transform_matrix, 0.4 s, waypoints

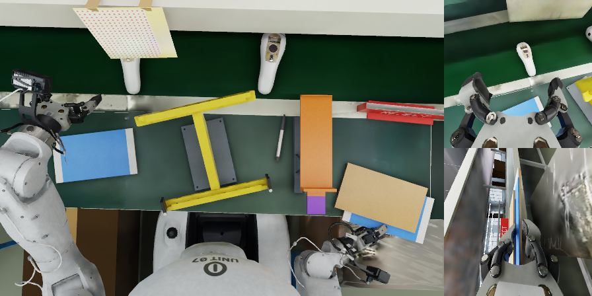R 85 -490 6, 38 -91 -16, -23 7 -97, 11. L 459 350 214, 80 -21 -56, -25 -97 1, 120. Camera 298 -12 962, 3 1 -100, 0 -100 -1
right matrix: -0.894 -0.229 0.385 0.085 -0.410 0.074 -0.909 -0.490 0.180 -0.971 -0.160 0.006; gripper: 0.011
left matrix: 0.547 -0.247 0.800 0.459 -0.134 -0.969 -0.207 0.350 0.826 0.006 -0.563 0.214; gripper: 0.120

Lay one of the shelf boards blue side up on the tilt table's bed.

right matrix: -0.903 -0.173 0.394 0.080 -0.408 0.057 -0.911 -0.488 0.136 -0.983 -0.122 0.019; gripper: 0.000
